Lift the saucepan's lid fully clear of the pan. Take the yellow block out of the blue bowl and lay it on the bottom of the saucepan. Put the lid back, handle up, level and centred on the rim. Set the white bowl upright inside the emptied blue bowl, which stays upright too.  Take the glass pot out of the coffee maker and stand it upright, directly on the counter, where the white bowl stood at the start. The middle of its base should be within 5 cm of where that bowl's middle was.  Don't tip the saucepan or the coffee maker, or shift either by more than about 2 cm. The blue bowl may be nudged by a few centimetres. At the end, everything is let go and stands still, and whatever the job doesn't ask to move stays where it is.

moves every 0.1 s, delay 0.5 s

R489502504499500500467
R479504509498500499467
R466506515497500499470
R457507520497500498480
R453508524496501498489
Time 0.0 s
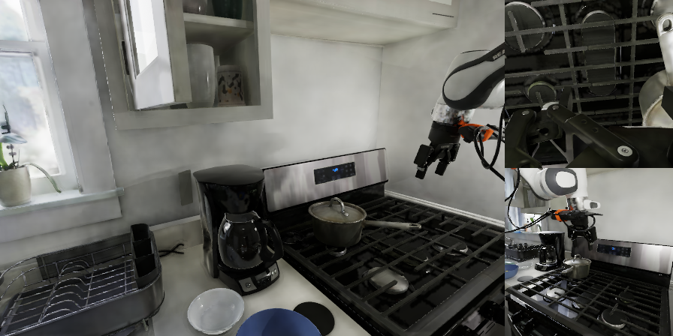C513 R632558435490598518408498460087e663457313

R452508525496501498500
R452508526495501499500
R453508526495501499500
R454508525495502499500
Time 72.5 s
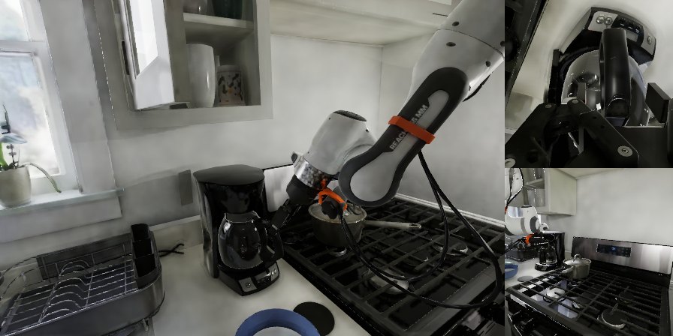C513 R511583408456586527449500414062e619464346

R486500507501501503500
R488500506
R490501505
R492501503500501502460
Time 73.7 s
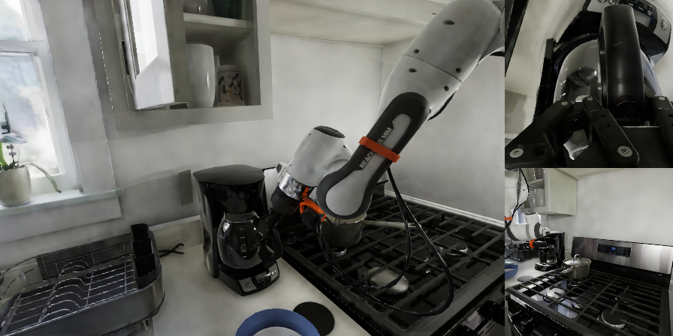C513 R502588413454585528448500414031e610470351

hold
hold
hold
hold
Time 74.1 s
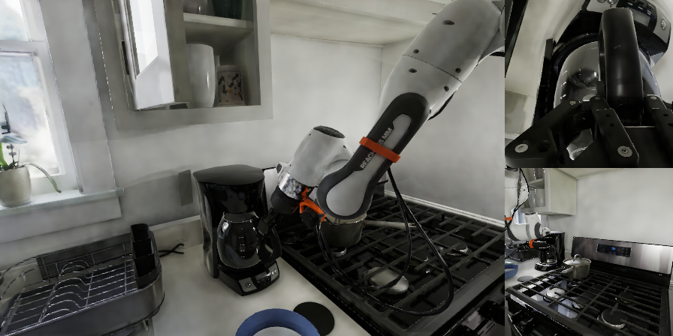C513 R502588413454584528448500415029e610470351

R501498497
R504495494
R509494486
R514492478
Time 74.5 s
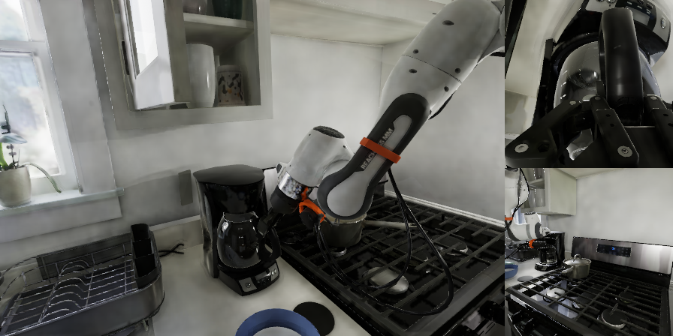C513 R502588413454584528447499415029e610470351

R520492469
R526492461
R531492456
R534494452
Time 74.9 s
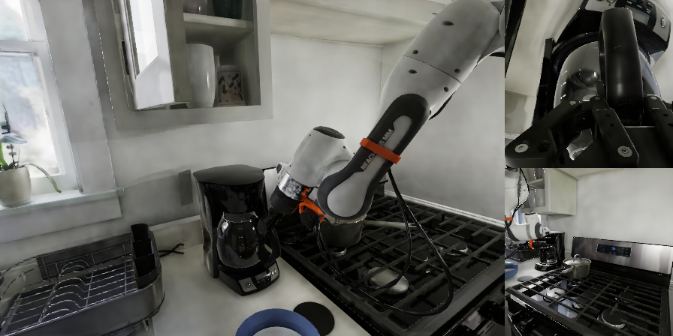C513 R501588413454584528447499415029e610470351

R536494452
R536493455
R530493466
R527492469
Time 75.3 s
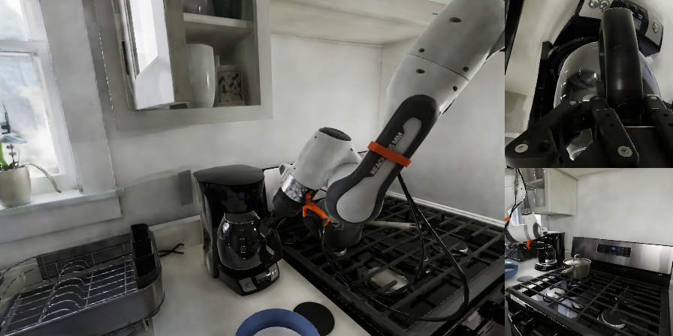C513 R504587407453583530447500415029e611468346

R525491473
R523490475
R519489478
R518483476498499502490
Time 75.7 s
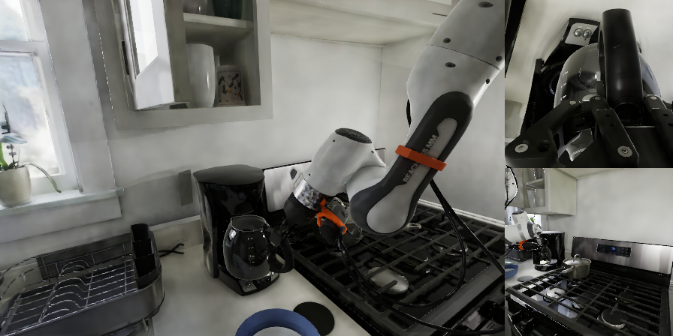C513 R510588398454584530447501415029e613465339

R517478476498499502490
R514478478497499503490
R510482481495499503490
R509489486495500502490
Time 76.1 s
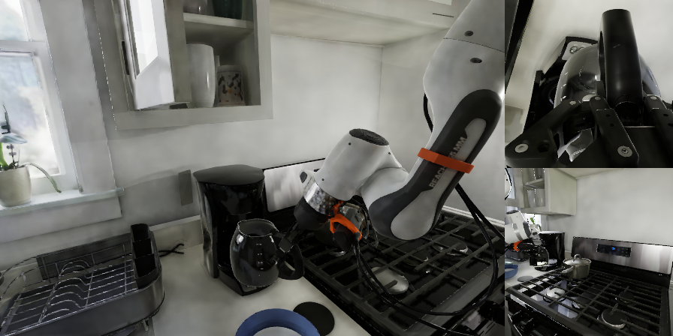C513 R515588392455584531447503415029e616463334

R508493491495500501490
R506494494495500501490
R504495494495499501490
R504494494496499501490
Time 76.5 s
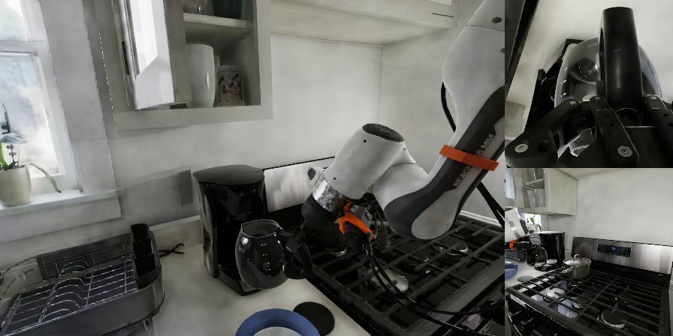C513 R518585388455583532447504415029e619461328

R503494494496499501490
R502494495497499500490
R500495496
R499496497
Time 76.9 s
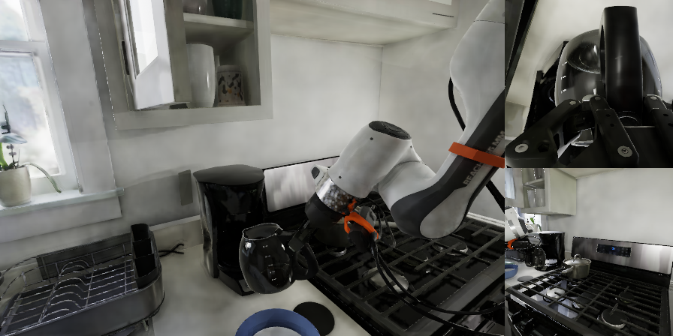C513 R519584386455583532447503415029e622460328

R499497499
R499498500
hold
R499500502
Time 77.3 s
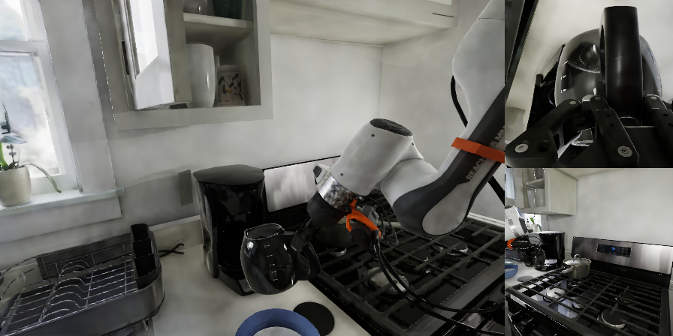C513 R521583385455584529446500416029e624459330

R499501502
R499501503
R499501503
R499501503
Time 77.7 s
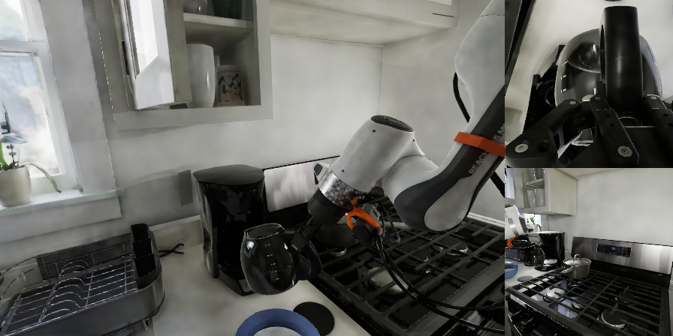C513 R521582384454584528447499415029e626459332

R499501503
R499501503
R499500502
R498500502
R497499501
R497499501
R497498500
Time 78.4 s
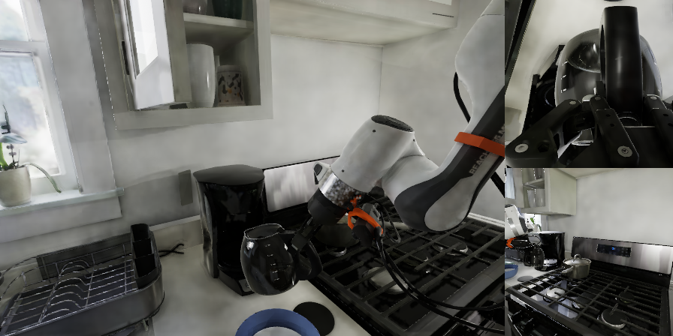C513 R521583384454584528447500415029e626459331

R498498500
hold
hold
hold
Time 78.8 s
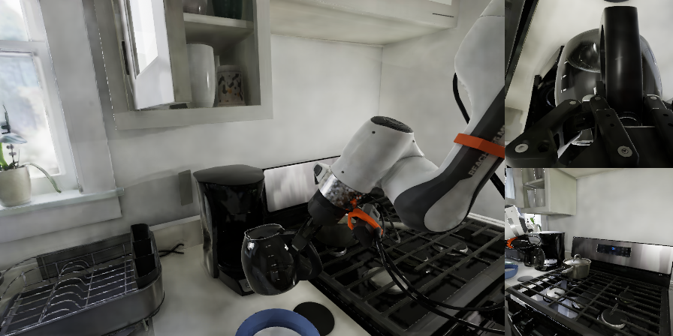C513 R521583385455584529447501415029e626459331

hold
R495490496499499501490
R489480493
R483480491499495501490
